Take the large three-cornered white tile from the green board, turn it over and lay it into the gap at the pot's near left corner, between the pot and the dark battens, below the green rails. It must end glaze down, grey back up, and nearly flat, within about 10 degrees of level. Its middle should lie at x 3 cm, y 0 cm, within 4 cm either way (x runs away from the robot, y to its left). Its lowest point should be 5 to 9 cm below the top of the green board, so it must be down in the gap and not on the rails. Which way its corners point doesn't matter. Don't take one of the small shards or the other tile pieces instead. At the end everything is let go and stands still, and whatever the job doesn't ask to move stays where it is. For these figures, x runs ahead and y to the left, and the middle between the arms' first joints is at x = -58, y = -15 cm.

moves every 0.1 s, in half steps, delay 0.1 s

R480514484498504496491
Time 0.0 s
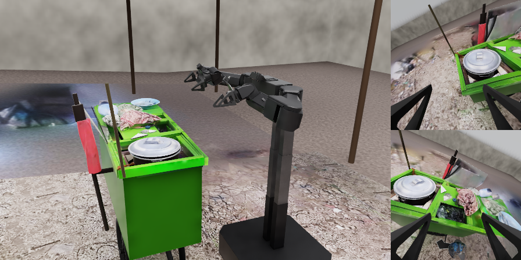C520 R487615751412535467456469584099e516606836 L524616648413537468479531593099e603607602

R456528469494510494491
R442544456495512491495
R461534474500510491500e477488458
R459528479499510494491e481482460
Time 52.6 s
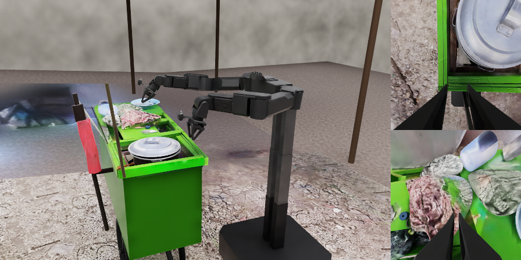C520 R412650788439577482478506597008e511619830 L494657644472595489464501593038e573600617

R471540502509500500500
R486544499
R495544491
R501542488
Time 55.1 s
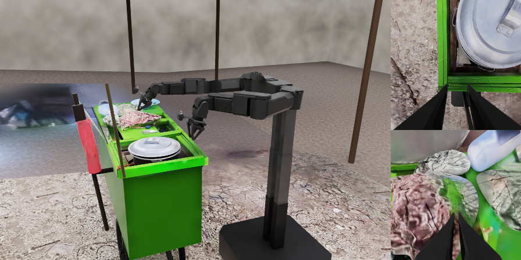C520 R406662781437576485476500597008e507623822 L494657644472595489464501593038e573600617

R504484512
R507468521
R516444525
R522424536
R532414533497502506500
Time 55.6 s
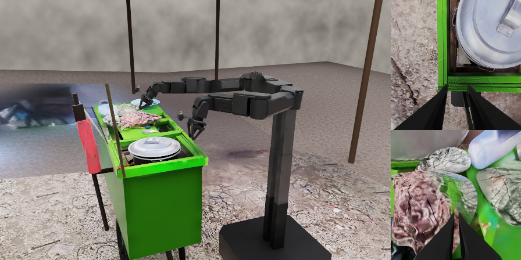C520 R409659783440578485476499597008e508622824 L494657644472595489464501593038e573600617

R540414524497500506500
R550420516497498504522
R552424515497498506522
R553428514497498506533
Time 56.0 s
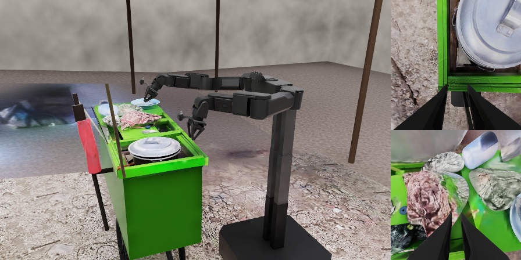C520 R418647786439578486477499597022e513619833 L494657644472595489464501593038e573600617

R558434519497500504523
R533448511497500506513
R513466507497498506500
R501482506
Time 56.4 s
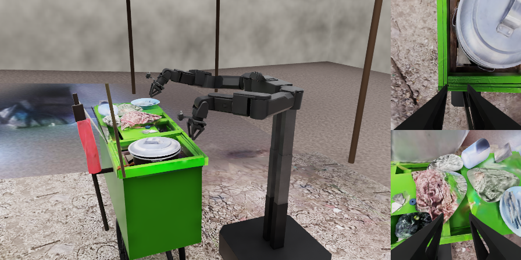C520 R426640788439578486476499597050e517617839 L494657644472595489464501593038e573600617

R500484509
R499484512
R501484511
R501486511
R501488506
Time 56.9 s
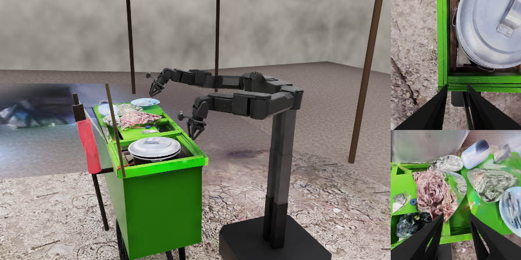C520 R426639789438577486476499597050e518617840 L494657644472595489464501593038e573600617

R501494502
hold
hold
hold
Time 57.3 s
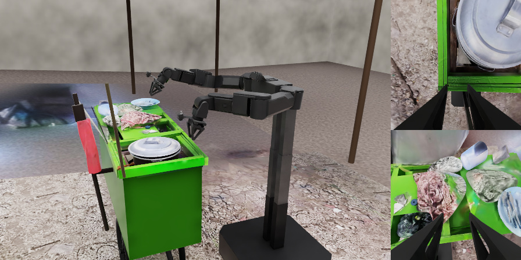C520 R426637789438577485477500597050e518616840 L494657644472595489464501593038e573600617

hold
hold
hold
hold
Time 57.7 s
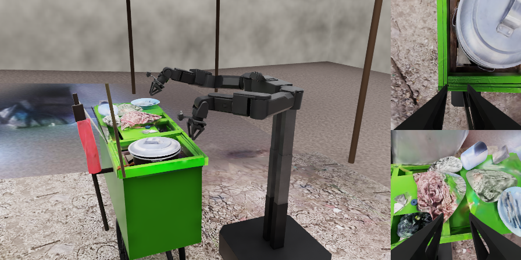C520 R426637789438577485477500597050e518616840 L494657644472595489464501593038e573600617

hold
hold
hold
hold
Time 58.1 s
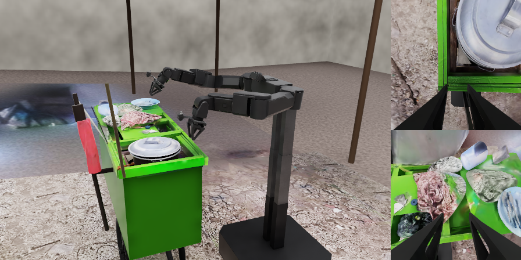C520 R426637789438577485477500597050e518616840 L494657644472595489464501593038e573600617

hold
hold
hold
hold
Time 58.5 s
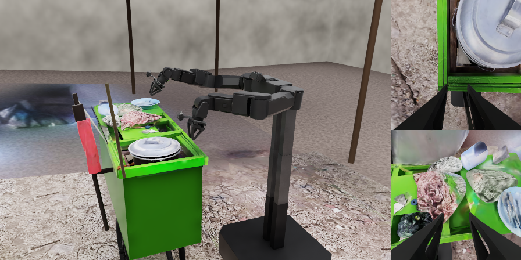C520 R426637789438577485477500597050e518616840 L494657644472595489464501593038e573600617

done
